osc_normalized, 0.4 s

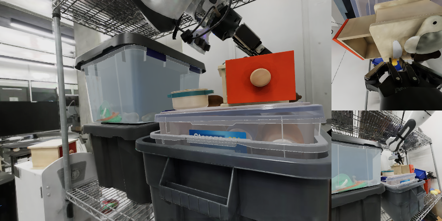R 763 -175 378, 20 -63 -75, 97 22 7, 33. Camera 273 -242 260, 77 64 -2, 64 -77 -6

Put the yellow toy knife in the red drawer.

[0.000, -0.002, -0.001, 0.000, 0.000, 0.000, 0.24]
